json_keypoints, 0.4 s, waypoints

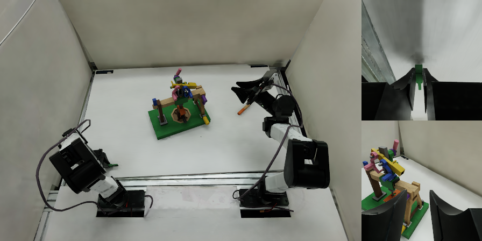R 378 -193 305, 63 74 24, 76 -65 0, 33. L 152 399 28, -4 -4 -100, 100 6 -4, 11. Camera -191 23 964, 53 2 -85, -1 -100 -3
{"right": {"points": [303.0, -281.9, 275.8, 358.1, -175.9, 304.8, 398.3, -209.9, 304.5]}, "left": {"points": [157.4, 403.9, 147.7, 167.6, 399.9, 27.2, 137.2, 398.0, 28.6]}}

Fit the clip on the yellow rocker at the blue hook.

{"right": {"points": [303.0, -281.9, 275.9, 358.0, -175.8, 304.9, 398.4, -210.0, 304.7]}, "left": {"points": [161.3, 343.8, 239.7, 190.9, 336.6, 123.2, 172.4, 343.4, 119.8]}}
